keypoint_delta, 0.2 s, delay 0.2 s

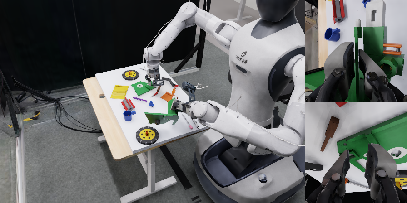R 0 916 1319, -2 99 14, -98 1 -20, 21. L 109 801 961, -51 43 74, 80 56 23, 4. Camera 971, 0 63 78, 100 0 0

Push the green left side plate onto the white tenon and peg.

R482496519487501491501500475 L507469507532552473537559484
